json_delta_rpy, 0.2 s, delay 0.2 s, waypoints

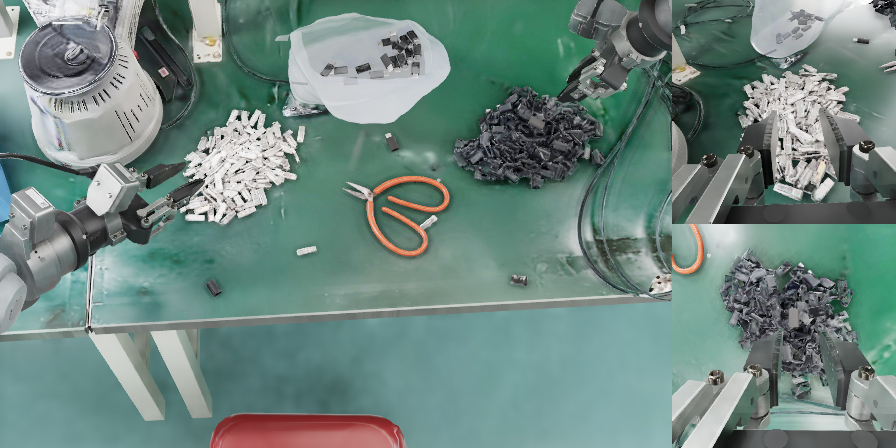R 725 -279 129, 20 33 -92, 87 -50 1, 27. L 665 177 66, 63 -66 -40, -73 -69 0, 28. Camera 86 31 1068, 45 -2 -89, -5 -100 0

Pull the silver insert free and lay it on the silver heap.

{"right": {"position": {"x": -1.9, "y": 0.8, "z": -2.4}, "rotation": {"roll": 0.2, "pitch": 0.4, "yaw": 0.7}, "grip": 0.28}, "left": {"position": {"x": -3.4, "y": -3.2, "z": -0.5}, "rotation": {"roll": -0.1, "pitch": 0.6, "yaw": -0.9}}}
